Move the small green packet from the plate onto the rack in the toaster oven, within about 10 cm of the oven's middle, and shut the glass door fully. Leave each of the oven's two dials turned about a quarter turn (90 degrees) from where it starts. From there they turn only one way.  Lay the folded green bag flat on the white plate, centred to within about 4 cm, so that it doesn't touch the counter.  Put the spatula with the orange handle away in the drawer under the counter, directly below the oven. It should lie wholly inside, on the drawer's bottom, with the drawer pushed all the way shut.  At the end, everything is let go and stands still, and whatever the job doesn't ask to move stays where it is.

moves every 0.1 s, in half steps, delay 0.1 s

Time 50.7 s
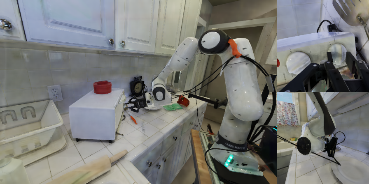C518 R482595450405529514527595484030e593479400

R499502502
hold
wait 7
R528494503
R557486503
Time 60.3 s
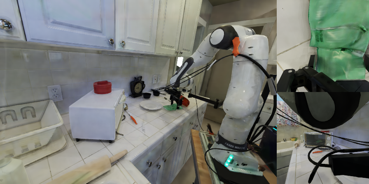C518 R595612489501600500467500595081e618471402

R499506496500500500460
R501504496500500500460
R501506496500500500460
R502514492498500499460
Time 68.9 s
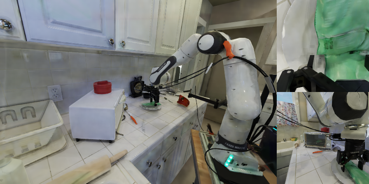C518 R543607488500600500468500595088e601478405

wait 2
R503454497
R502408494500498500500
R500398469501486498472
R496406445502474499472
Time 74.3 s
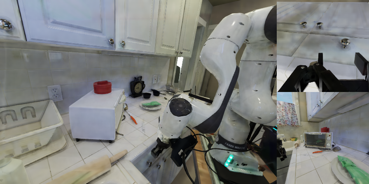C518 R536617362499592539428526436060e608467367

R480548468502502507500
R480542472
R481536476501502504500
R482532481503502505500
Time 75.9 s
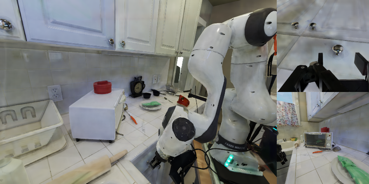C518 R534628358495590544427526437060e594473367

hold
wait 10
R502496501
R501496502
R492520516
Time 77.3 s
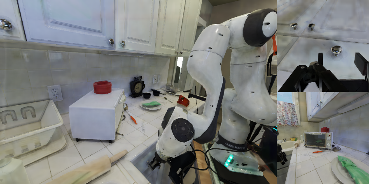C518 R533628358495590543427526437060e593473368

R481544532
R475564541501502498500
R474586545499506496500
R468600541497506495500
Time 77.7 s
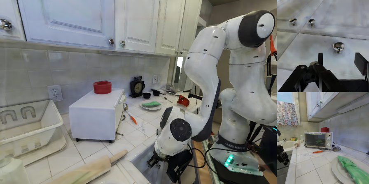C518 R531631363493589544427526437060e590475369

R472588528497504497500
R478584521
R483578516
R487560509
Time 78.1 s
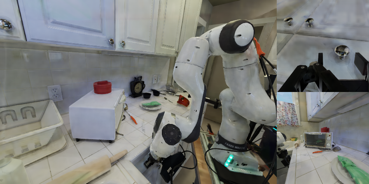C518 R529641368494590544427526437060e581481371

R491544504
R492530498
R493520496
R492516498500502500460
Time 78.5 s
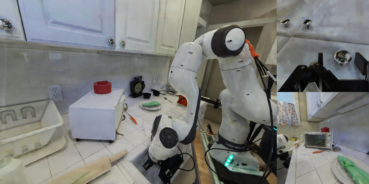C518 R528646370494590544427526437060e577484372

R494516498500502500460
R496516499501502498460
R498514499501502498460
R498508499501502498461
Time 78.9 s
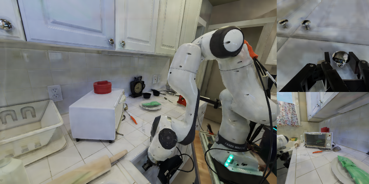C518 R527647369494590543426525437035e576485372

R507502504501502498469
R509500504501502498469
R507500504501502498469
R509500504
R507500504
R507500504
R507500504
R529500483
R549500461
R572502440
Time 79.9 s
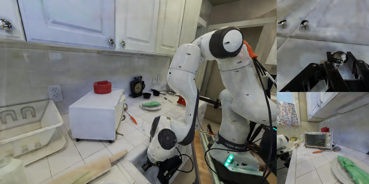C518 R527647369494590543426525437032e575485371

R570502440
R581502428
R586502423
R592502417
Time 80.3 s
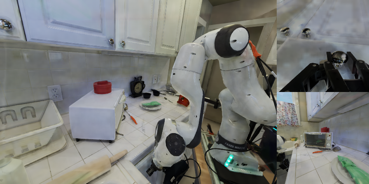C518 R533647362494590544426525437032e577484368

R578502432
R580502430
R583502427
R589502422
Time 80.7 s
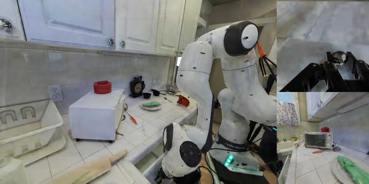C518 R541647354493590544426525437032e578483364

R575502435
R578502432
R581502428
R583502427
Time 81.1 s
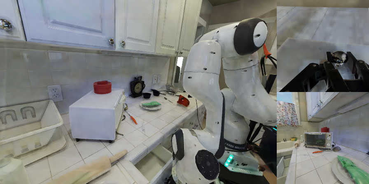C518 R549647345493590544426525437032e580483360

R575502437
R569502442
R561502450
R555502455
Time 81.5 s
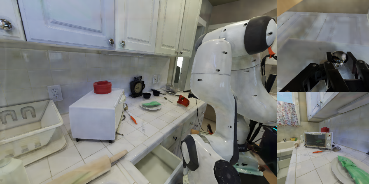C518 R557647337494590544426525437032e581483356

R552502460
R547502463
R544502468
R541502469
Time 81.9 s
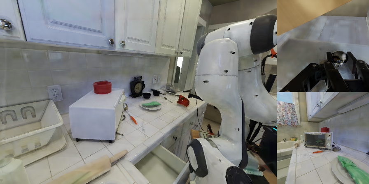C518 R561647333494590544426525437032e582483354

R541502471
R539504471
R541504471
R535504476
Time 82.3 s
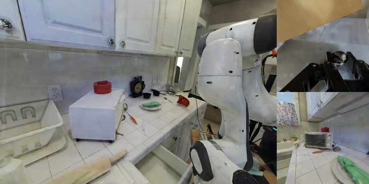C518 R563647331494590544426525437032e582483353

R532504480
R527504484
R526504486
R526504486
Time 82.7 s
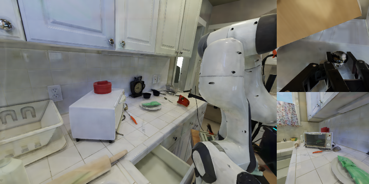C518 R564647330494590544426525437032e582483352

R526504486
R526504486
R524504488
R521504489
R520504493
R519504492
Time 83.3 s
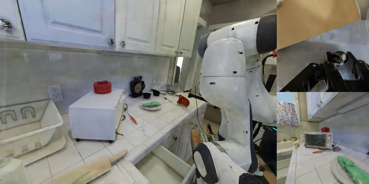C518 R565647329494590543426525437032e582483352

R519504492
R519504492
R519504492
R518504494
R518504496
R516504496
R516504496
R516504496
R516504496
R515504498
R515504498
R515504498
R515504498
R515504498
R515504498
R515504498
R513504499
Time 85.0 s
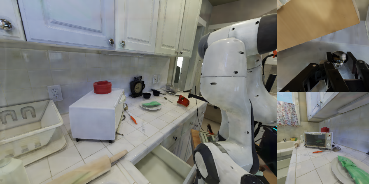C518 R566647328494590543426525438032e582483351

R513504499
R513504499
R513504499501502498524
R513504499501502498524
R513504499501502498524
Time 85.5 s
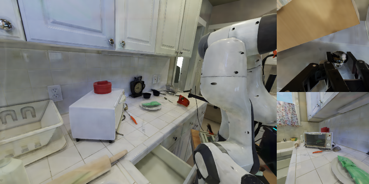C518 R566647328494590543426525438035e582483351

R506500502501500498516
R494494500500498500508
R485490500
R485488500
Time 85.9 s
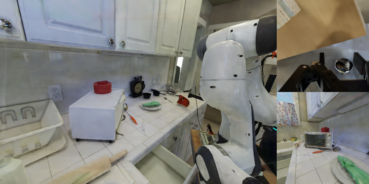C518 R569649328497590544426527439055e581484351

R485488500
R487490503
R491490504
R495494505
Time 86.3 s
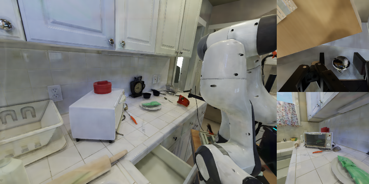C518 R568648328496590543425526439055e581484351

R498496506
R501452496489502493500
R501406488477506484500
R497362481466510481500
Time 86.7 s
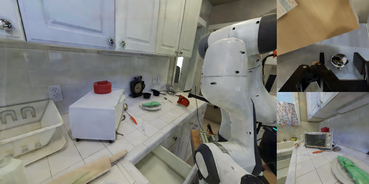C518 R568645326499591541426527438055e585481352

R490334485463508484500
R479328509463506490500
R473328526467504493500e771430501
R462358550475502500500e729458496
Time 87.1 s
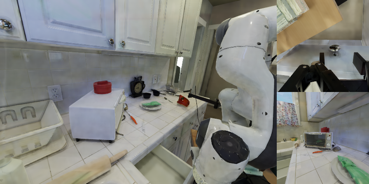C518 R566626321514596523425525439055e605469359

R453382568482500506500e680476500
R450408580490498508500
R468444568
R471460563499500502500
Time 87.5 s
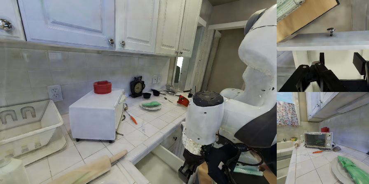C518 R558608329511599511424516437055e630464360

R469466562498502499500
R461462568498502499500
R468468558
R466466559498502499500
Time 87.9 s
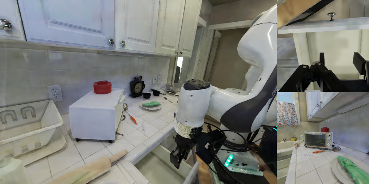C518 R552603338508599510424512437055e636464361

R462462558
R454458564498502499500
R460462556
R459466562499502498500
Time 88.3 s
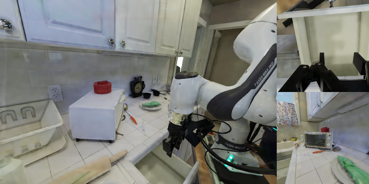C518 R546598347505600507423509437055e638464362

R457470567501502498500
R453470577501502498500
R462476566
R463482571501502496487
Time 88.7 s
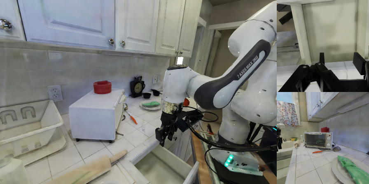C518 R539594356503600504422505438055e638464362

R461488577501502496487
R457492586501502496489
R462498573
R459506576499504496500
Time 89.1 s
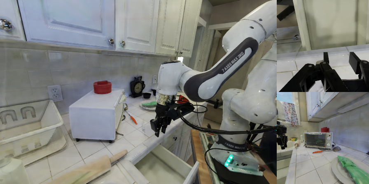C518 R534590366500600503421502439042e637464364

R456512579499504496500
R450516588499506498500
R455518575
R454520579
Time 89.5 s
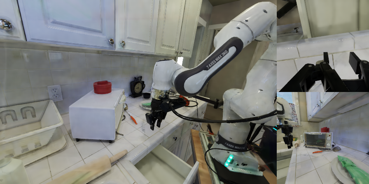C518 R529590377499600501419500441042e632464366

R452522580501504498500
R447522590
R457522578501504498500
R456524581501504496500
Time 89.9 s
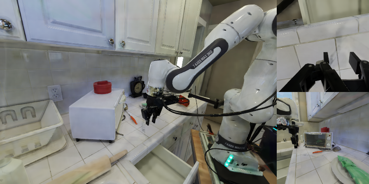C518 R524590387497600500418497443042e627464369

R453524585501506498500
R448524594
R456524579501504496500
R455526583499504496500
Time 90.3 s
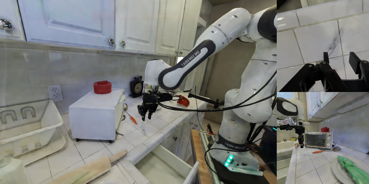C518 R519591398495600499416495445042e621464373

R453528585499504498500
R448528594499506498500
R456528579
R454530579499506498500
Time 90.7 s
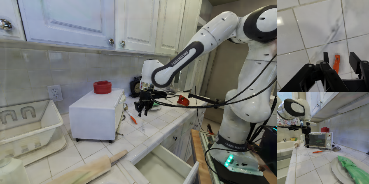C518 R514591410493600498415493447042e615465377

R450532580497506497500
R449532584496506499500
R453534575496504499500
R456544559497504497500
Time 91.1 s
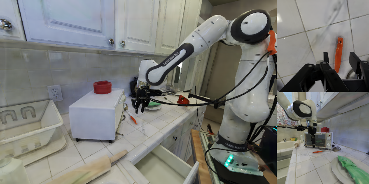C518 R508592421492600498414492449042e609467381

R458552541497504497500
R459556529
R463556523
R468550520
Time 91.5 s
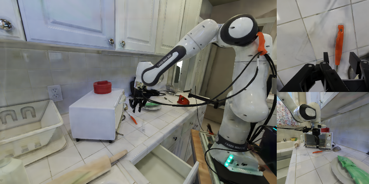C518 R504595426491600497414491450042e603470385

R472546520
R476542519
R478540519
R480540520
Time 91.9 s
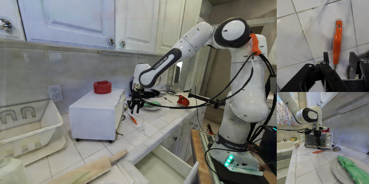C518 R501598428491600497414490450042e599472387

R480540520
R485536517
R488532513
R491530510
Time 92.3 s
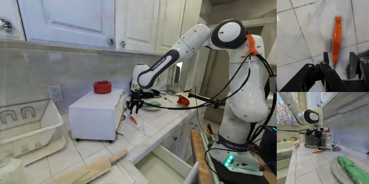C518 R499600429491600497414490451042e597473389

R494528509
R494528509
R496524507
R496518507
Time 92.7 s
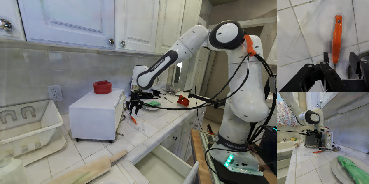C518 R498602430491600496413491451042e596474390

R497510503
R499500502
R502496501
R504494499
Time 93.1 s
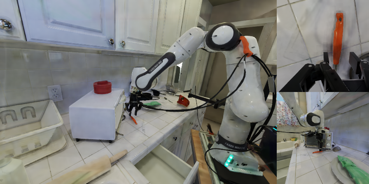C518 R497604430492600496413491451042e593475391

R504494499
R507496498
R507496498
R507496498
R507496498
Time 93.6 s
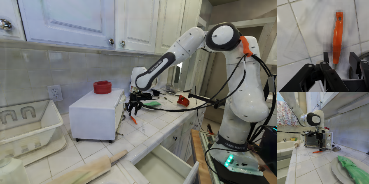C518 R497604431492600496413491451042e593475391

R505496497
R505496497
R505496495
R505498495
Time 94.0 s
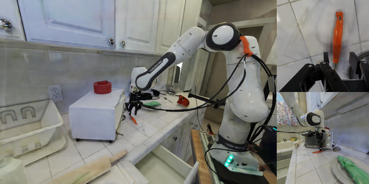C518 R497604431492600497413492451042e594475391

R505500495
R505502497
R503502497
hold
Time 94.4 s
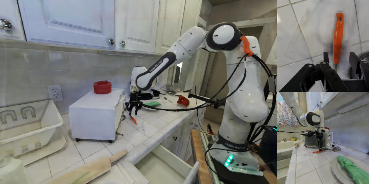C518 R498603430493600496413492451042e594475391

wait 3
R499514498500502500500
R499530496498504499500
R497542497
R490552497
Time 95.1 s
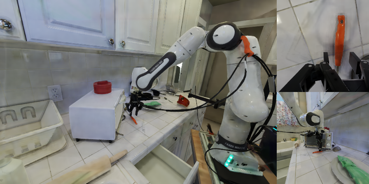C518 R499605430494600496413492452042e594475391

R485544502
R482534504
R482524504
R482516504
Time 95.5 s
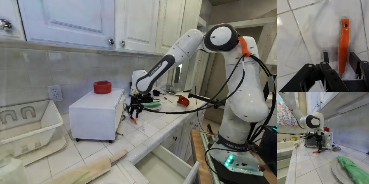C518 R500609429495600495412493452042e592476391

R482512506
R484512504
R487510503499502502460
R489506501499502502460
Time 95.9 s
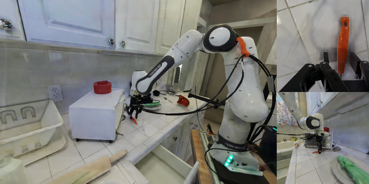C518 R499610429493600496412492453041e591477392

R492502500499500502461
R494498500499500502470
R498498499500500500479
R500500500498500499485
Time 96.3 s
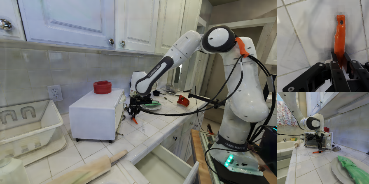C518 R498611430493600496412492453015e590478392

R500500500498500499485
R501500498498500499485
hold
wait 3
R521482508
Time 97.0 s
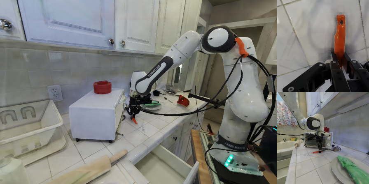C518 R497611430492600496412491453015e590478392

R537464516
R553432526
R566402532
R558410524
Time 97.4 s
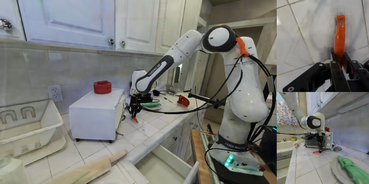C518 R499608432493600495411492454015e592477392

R547434510
R536462497
R529484493
R524492494
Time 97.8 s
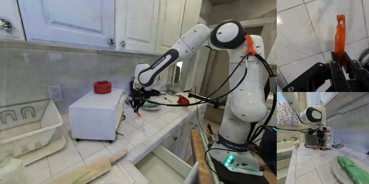C518 R503599435493600495411491454015e598473390

R522492495
R517490498
R512488501
R508490502
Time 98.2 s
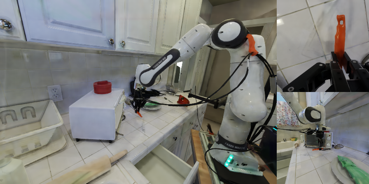C518 R505599434493600495412492453015e600472389

R503494503
hold
R498504501
R496504501
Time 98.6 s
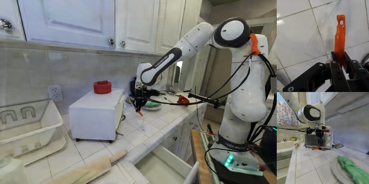C518 R507597434493600495412492453015e601471388

R496504501
R496504501
R496504501
R496504501
R496504501
R496504501
R514496479501500498490
R532488457502500494490
R552478437503500490490
R552474443502502492490
R562466438504502491490
